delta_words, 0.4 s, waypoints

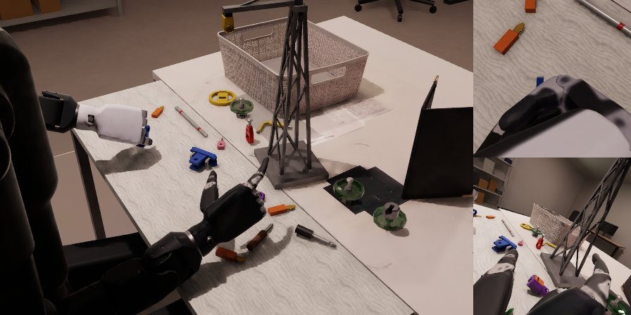R -4 560 758, 8 -11 99, 90 -43 -12, 93, tips 6 68 173, 6 176 173, -12 101 122, -23 102 121, -37 101 123. L -232 660 1001, 17 84 52, 95 -1 -30, 31, tips 29 106 163, 31 161 168, 30 111 106, 50 114 101, 65 118 97. Camera 683, -1 58 82, 100 1 0

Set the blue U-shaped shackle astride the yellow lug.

L right 25 up 12 near 12 tipnear 11 ccw 1 tipleft 11 close 12t500499500i500501500
